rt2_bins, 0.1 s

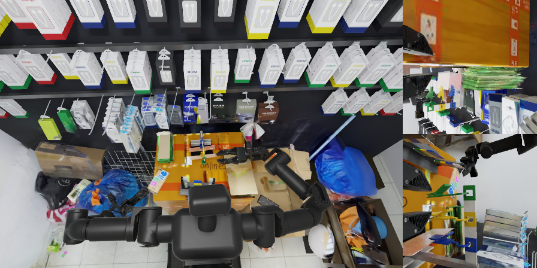R 393 -82 146, 0 96 -26, 100 0 0, 32. L 241 343 3, 68 -73 0, 0 0 100, 31. Camera -81 25 1275, 48 -1 -88, -1 -100 0

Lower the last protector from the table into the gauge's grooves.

0 128 128 128 128 128 128 180 130 126 128 128 128 128 179
